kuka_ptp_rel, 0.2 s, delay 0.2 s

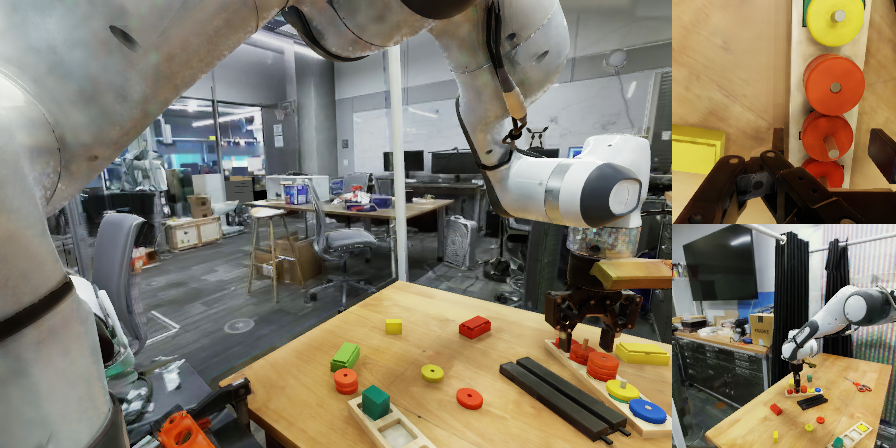R joints -16 50 2 -85 -1 134 -62, 691 -175 38, 0 0 -100, -74 67 0, 62. Camera 43 -293 366, 64 74 -20, 76 -65 -3

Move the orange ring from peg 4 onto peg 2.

PTP_REL {A1 0.05, A2 0.18, A3 -0.04, A4 0.23, A5 0.02, A6 -0.03, A7 0.05}
GRIP(22.0)
